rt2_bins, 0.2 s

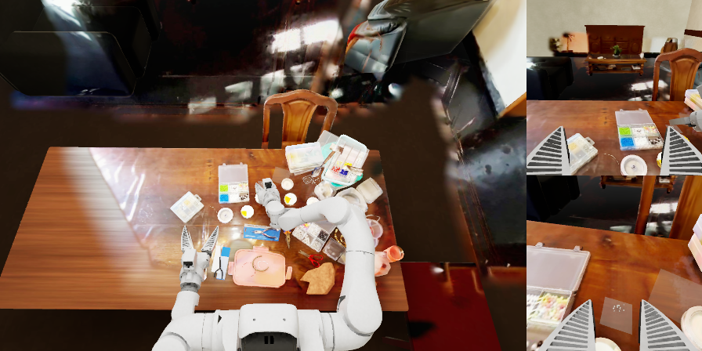R 634 2 62, 71 15 -69, 21 -98 0, 57. L 345 256 278, 94 -1 -35, -1 -100 1, 119. Camera 50 21 1415, 42 -1 -91, 0 -100 1

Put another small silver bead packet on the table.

0 129 126 129 128 128 129 129 128 128 128 128 128 128 3
